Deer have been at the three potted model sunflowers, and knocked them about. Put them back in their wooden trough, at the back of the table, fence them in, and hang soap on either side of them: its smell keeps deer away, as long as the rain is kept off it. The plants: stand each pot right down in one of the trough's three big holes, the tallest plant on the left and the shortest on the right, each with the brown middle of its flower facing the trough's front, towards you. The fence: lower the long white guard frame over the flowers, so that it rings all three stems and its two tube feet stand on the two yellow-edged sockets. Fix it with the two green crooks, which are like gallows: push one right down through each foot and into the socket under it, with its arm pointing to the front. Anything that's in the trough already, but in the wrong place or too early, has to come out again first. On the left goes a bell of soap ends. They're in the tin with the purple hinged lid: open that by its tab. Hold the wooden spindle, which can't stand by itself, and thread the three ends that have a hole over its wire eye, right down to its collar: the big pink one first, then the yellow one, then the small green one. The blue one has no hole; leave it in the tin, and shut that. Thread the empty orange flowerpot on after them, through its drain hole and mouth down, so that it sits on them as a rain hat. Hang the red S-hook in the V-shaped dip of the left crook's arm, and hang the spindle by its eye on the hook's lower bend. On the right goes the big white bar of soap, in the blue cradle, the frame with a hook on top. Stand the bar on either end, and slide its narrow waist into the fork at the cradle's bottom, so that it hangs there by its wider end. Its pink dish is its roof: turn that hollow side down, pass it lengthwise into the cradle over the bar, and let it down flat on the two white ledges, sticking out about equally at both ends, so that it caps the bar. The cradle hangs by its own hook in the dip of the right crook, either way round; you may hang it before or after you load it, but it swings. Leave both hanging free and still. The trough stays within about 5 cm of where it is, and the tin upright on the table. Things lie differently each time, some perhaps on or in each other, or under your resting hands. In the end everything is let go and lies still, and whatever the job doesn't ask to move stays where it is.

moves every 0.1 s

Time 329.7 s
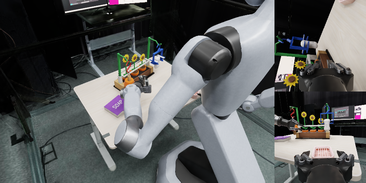C543 R598690465417511555555501583088e702610390 L511678485530533589508592463021e494628331

R506504496500500499500
R507504498
R506504498501500498500
R506504497
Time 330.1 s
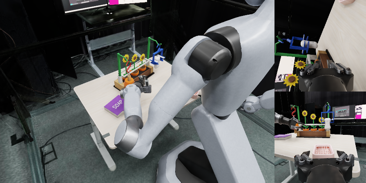C543 R600692464417512555555500583088e700610386 L511678485530533589508592463021e494628331

R506503498
R504502499
R503501501
hold
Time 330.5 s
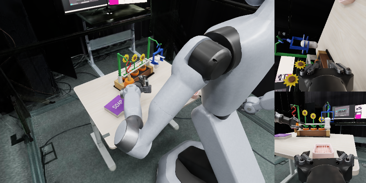C543 R600692463417512555555499583088e698610383 L511678485530533589508592463021e494628331

hold
hold
R496508504
R491515507
R492511505
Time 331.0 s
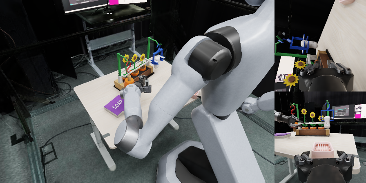C543 R599695465418512555556499583088e697613384 L511678485530533589508592463021e494628331

R492509504e487512493
R490509505e484513491
R492507508
R494504507
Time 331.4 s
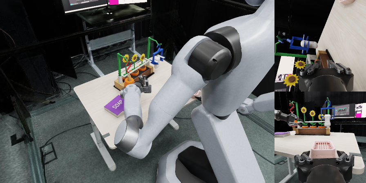C543 R596698467417512555556500583088e692618382 L511678485530533589508592463021e494628331

R493503505
R493501504
R496501502e493504495
R496501502e493504494
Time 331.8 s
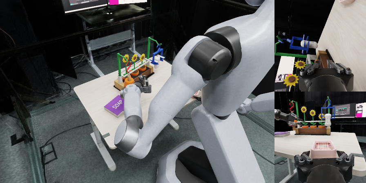C543 R594699468417512555555500583088e690620382 L511678485530533589508592463021e494628331

R495501505
R494501506
R494501505
R497501502
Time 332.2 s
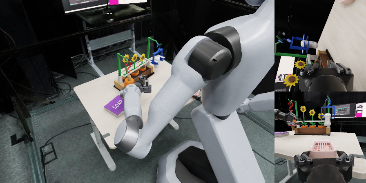C543 R592699469417512555555499583088e689621381 L511678485530533589508592463021e494628331

hold
hold
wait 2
R499500500499499500460
R499500500499499500460
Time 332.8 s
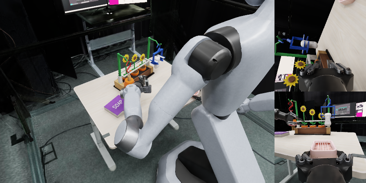C543 R592699469417512555555500583084e689621382 L511678485530533589508592463021e494628331

R499499501500500500460
R499499501500500500460
R499499501500500500460
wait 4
R500486500
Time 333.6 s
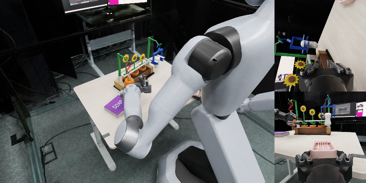C543 R591698469417513555555500583084e689620381 L511678485530533589508592463022e494628331

R500473500
R498466503506500496490
R495465506511500493490
R492468507513500491490
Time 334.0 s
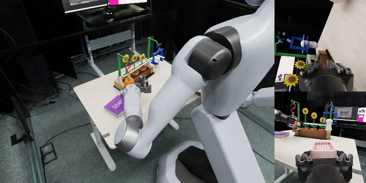C543 R590687471418514555554487583084e691615377 L511678485530533589508592463022e494628331

R491474508514500490490
R491475508515500490490
R492476508515501490490e505492498
R493477508515501490490e510491504
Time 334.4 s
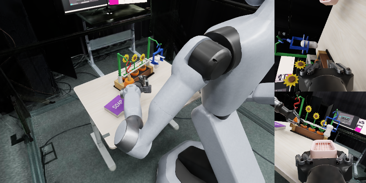C543 R587678474421516559550460577084e690612372 L511678485530533589508592463022e494628331

R490478504515499490490
R490478505515499490490
R491478507515500490490e505496502
R492480508515501489490e509496507
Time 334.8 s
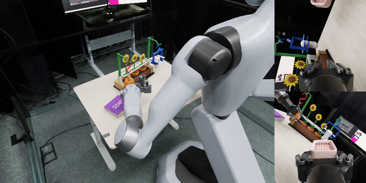C543 R584671477424515563541436565084e691611372 L511678485530533589508592463022e494628331

R489482505515499489490
R490482505515499490490
R491483507515500490490
R490484507514500490490e505502510
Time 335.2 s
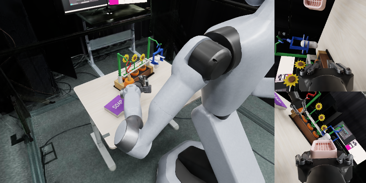C543 R580665480426515565527418549084e691611373 L511678485530533589508592463022e494628331

R490484507514500490490e508502514
R489485505515499490490
R489486506515500490490
R490487507515500490490
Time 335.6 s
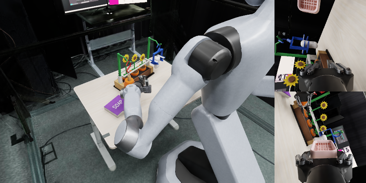C543 R577660483428512568512405530084e692613376 L511678485530533589508592463022e494628331

R490487507515500490490e503507513
R491489507515500490490e504507515
R489489505515499490490
R490491506514499489490
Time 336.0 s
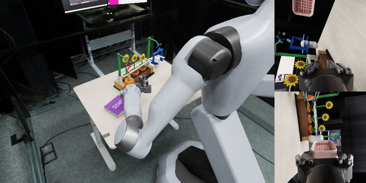C543 R573656485430509571496400508084e693616380 L511678485530533589508592463022e494628331

R491491506514499489490
R491491507515500490490
R490493506515500490490
R491496506514500489490e498510513
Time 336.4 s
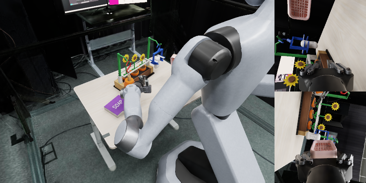C543 R570652488431504572479403486084e691620384 L511678485530533589508592463022e494628331

R491497506514500489490e499509514
R491497506515499489490
R491498506514499489490
R491499507514500489490
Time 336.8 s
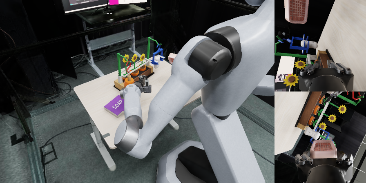C543 R566651491431500572463414465084e690624389 L511678485530533589508592463022e494628331

R491499507515500489490
R492501507514500489490
R492502507514500489490
R492502507514500489490
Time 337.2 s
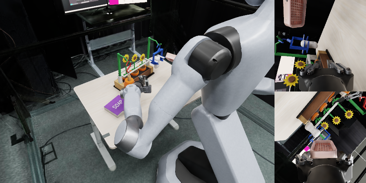C543 R563650494430496572450431448084e688628392 L511678485530533589508592463022e494628331

R492503507514500489490e489510502
R491504507515500489490e488511501
R492507508514501488490
R493507508514501488490
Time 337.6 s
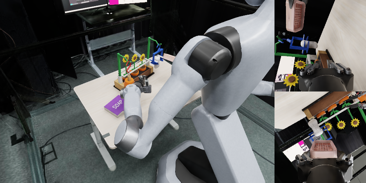C543 R559651497429493570440454435084e683632394 L511678485530533589508592463022e494628331

R492506507514500489490
R492508507514500489490
R493507507513500490490
R495506505508500494490e500504515
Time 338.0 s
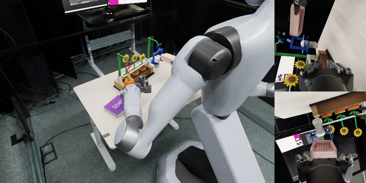C543 R556653499428490569435477428084e681635398 L511678485530533589508592463022e494628331

R496505504507500495490e503502517
R495504502508500494490
R496504503507500494490
R497504504506500495490e502501515
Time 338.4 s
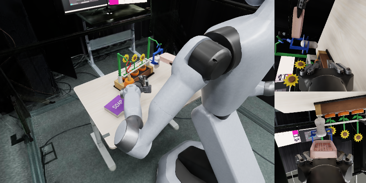C543 R555654500427488568433490426084e682635405 L511678485530533589508592463022e494628331

R497504504506500495490e519493555
R495504503507500494490
R493503499505498496490
R494502496502497498490
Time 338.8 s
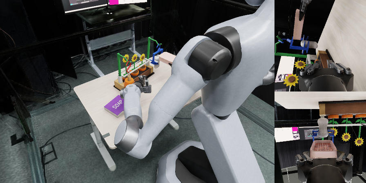C543 R554655502427488567433499426084e688632426 L511678485530533589508592463022e494628331

R499503498e501498507
Re501498506
hold
hold
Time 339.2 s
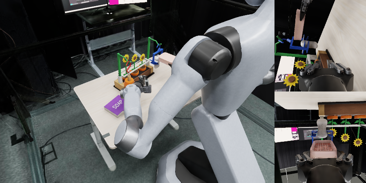C543 R553656501426488566433500426084e688631428 L511678485530533589508592463022e494628331

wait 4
R496498504500499501490
R492497507501498501490
R490497509
R490500509
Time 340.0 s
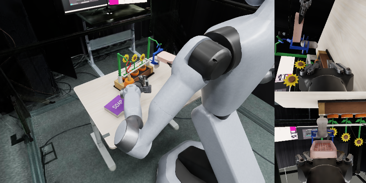C543 R551655504425487565434500425084e686632430 L511678485530533589508592463022e494628331

R489501508e493503513
R490501508e493502515
R490500509
R490501509
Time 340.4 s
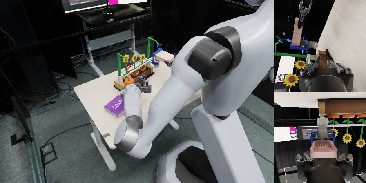C543 R547655508425487565434500425084e683634435 L511678485530533589508592463022e494628331

R489500508
R489501508
R489501509e492501515
R489501509e492500517
